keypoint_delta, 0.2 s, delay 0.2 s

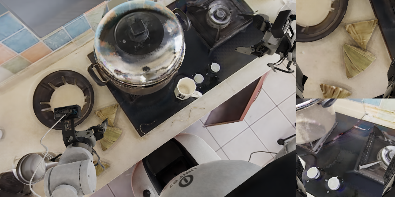R 315 608 341, -82 28 50, 52 -2 85, 120. L -208 691 45, -12 80 59, 98 1 19, 120. Camera 870, 0 98 19, 100 0 0

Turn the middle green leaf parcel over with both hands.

L517517508512509478509509496
